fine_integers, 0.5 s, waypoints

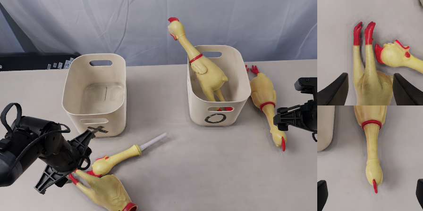R 353 -353 165, 51 -3 -86, -4 -100 1, 99. L 268 216 123, 16 -4 -99, 76 -63 15, 53. Camera -14 28 727, 61 -3 -79, -5 -100 0
35341,-35282,16491,30094,-628,8249,9903,26814,21601,12260,27369,12939,1912,5292

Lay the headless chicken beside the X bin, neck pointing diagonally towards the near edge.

34767,-35298,15750,30272,-704,7870,9960,26820,20478,11706,27120,13829,672,5199
